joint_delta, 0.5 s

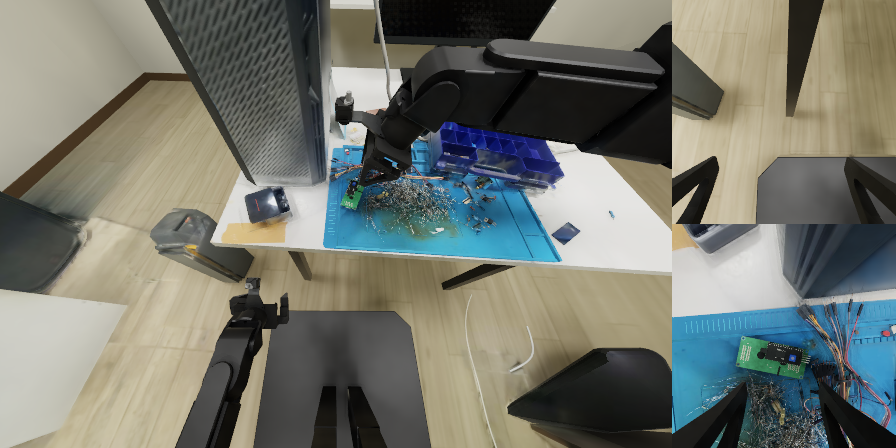R joints -82 34 88 -109 -82 8 66, 502 -33 75, 8 39 -92, 99 -14 3, 57. L joints -37 -5 0 111 4 1 -33, 309 222 -233, 65 0 -76, -1 -100 0, 99. Torso joints 120. Base. Camera 220 27 349, 50 0 -87, 0 -100 0

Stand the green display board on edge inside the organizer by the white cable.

R509477507500512484498501
